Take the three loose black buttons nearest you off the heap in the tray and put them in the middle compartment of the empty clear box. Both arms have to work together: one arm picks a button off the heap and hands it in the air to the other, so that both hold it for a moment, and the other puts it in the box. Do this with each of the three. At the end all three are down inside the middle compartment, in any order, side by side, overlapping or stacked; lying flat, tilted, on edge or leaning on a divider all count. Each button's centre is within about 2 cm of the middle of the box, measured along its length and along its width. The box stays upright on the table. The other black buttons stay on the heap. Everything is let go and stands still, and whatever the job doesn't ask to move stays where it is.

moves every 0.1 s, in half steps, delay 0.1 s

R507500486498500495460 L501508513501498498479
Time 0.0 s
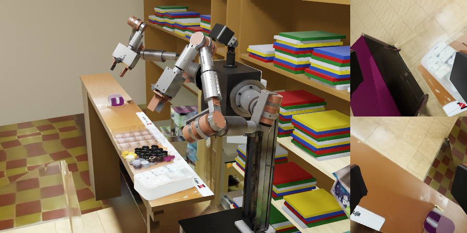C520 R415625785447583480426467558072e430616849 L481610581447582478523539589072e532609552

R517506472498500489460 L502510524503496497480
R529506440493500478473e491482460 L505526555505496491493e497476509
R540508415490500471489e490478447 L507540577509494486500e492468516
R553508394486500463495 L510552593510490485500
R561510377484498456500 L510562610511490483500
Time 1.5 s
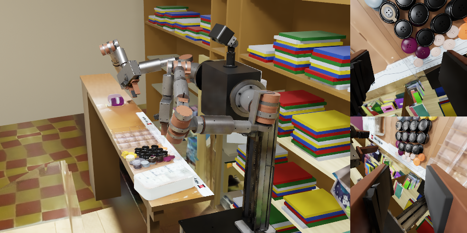C520 R455636701541571442451570552026e428637798 L489665655495600498509503600053e507619585

R544536444494498481500 L499568525505494491500
R536532462497498490500 L500552513502496494500
R525522479 L496530505
R516512491 L496514500
R509506499 L494504498
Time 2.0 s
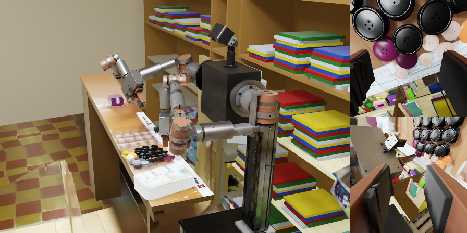C520 R461641691547564440459577550026e432646791 L490678659501600500507500600053e506628588

R506504502 L494498498
R506502502 L494496498
R506502502 L492496499
R505502504 L492494499
R505502504 L496496499
R504502501
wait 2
L500508500500500500490
L497516501500500500490
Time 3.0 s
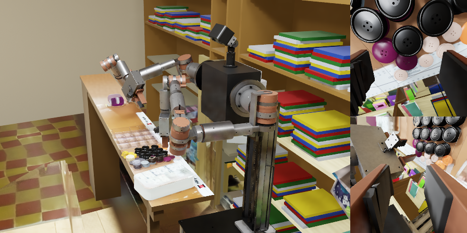C520 R462642691547564440459577550026e432647791 L489678659500600500507500600047e506629588

L497526501499500502495
L500534500
L501530498
L501526498
L500518500
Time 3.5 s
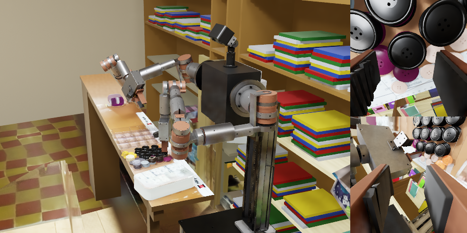C520 R462642691547564440459577550026e432647791 L489685659499600500506500600043e506633587

L500510500
L500504500500500500488
L500502500500500500488
L500502500500500500495
hold
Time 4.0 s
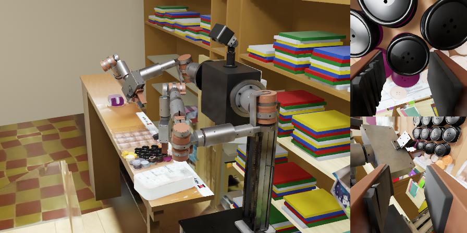C520 R462642691547564440459577550026e432647791 L489687659499600500506500600034e506634587

hold
hold
L503500499500500500507
L504500500500500500507
L504504500
L503504499
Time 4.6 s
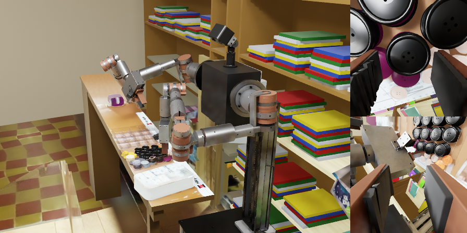C520 R462642691547564440459577550026e432647791 L489687659499600500506500600040e506634587

L502504501
hold
hold
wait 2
L500500500500500500491
L500498500500500500491
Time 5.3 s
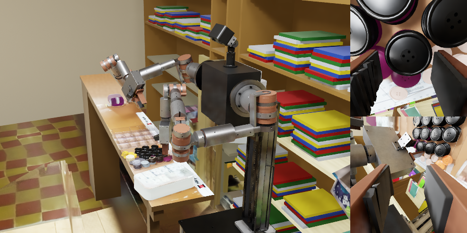C520 R462642691547564440459577550026e432647791 L489687659499600500506500600037e507635587

L500500500500500500495
L500500500500500500495
L500500500500500500495
L500500500500500500505
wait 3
L500484500
L497468501
L491442514506510507500
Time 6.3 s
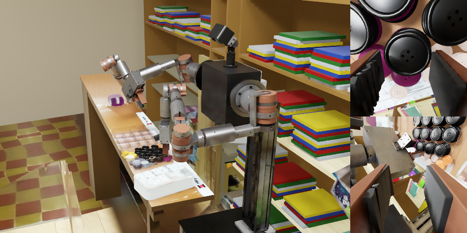C520 R462642691547564440459577550026e432647791 L490686659500600499506501600036e506633587

L483418523509520516500
L471410536512530526500
L461412547515540533500
L455418558518544537500
L453424564520546537500
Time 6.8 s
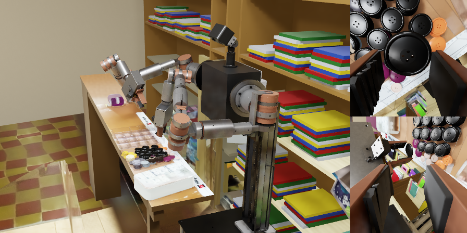C520 R462642691547564440459577550026e432647791 L481664669479597515536493593036e506625588

L453434564520546537500
L453440564520546537500
L460452551519542535500
L468464539516538532500
L480478525511524521500
